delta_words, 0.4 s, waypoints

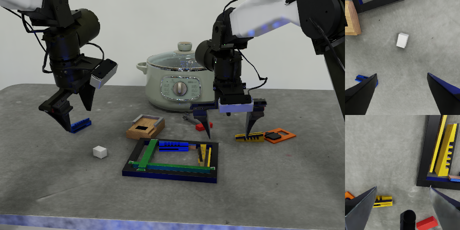R 129 330 716, 9 99 10, -99 8 10, 79. L -201 266 667, 1 96 26, -35 25 -90, 73. Camera 368, 0 37 93, 100 0 0

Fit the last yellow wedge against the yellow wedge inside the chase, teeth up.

R right 36 up 4 away 28 tipaway 4 ccw 2 tipright 3 open 1 L right 0 close 1
